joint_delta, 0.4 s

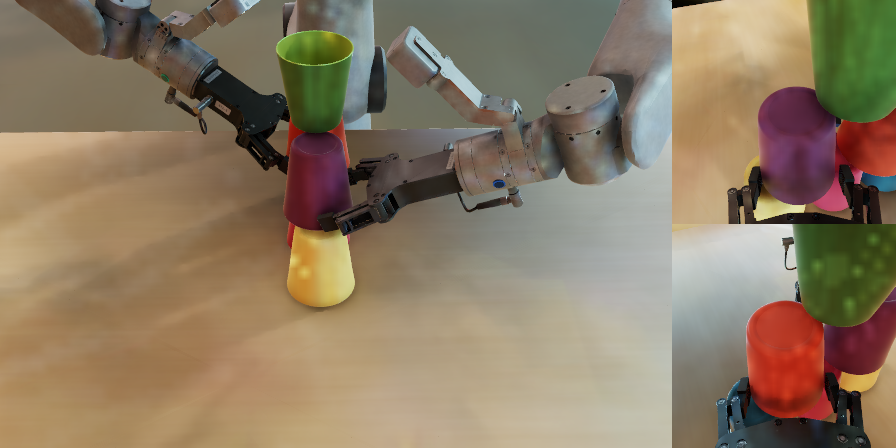R joints 9 74 -53 -128 45 3 9, 299 -51 103, 39 81 -44, 90 -43 0, 70. L joints -60 35 79 -71 -45 -5 -67, 399 -5 103, -24 -86 -44, -96 27 0, 70. Camera 985 -29 556, -77 2 -64, 3 100 0

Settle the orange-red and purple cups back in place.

R479489525501494511505495 L496498501501498503500495
